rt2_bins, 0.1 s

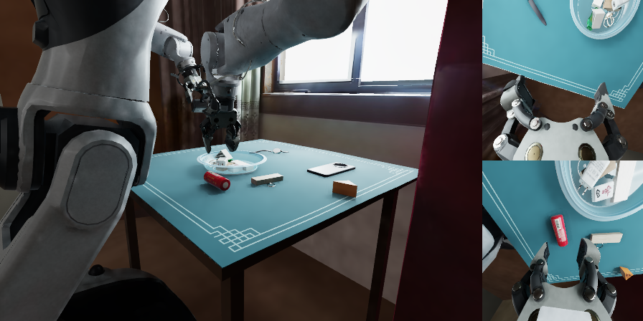R 212 -63 102, 5 21 -98, 97 -24 -1, 57. L 399 325 202, 15 -45 -88, -95 -32 0, 120. Camera -192 -656 259, 61 75 -25, 78 -63 0

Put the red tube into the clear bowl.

0 124 126 124 129 128 134 134 128 128 128 128 128 128 0
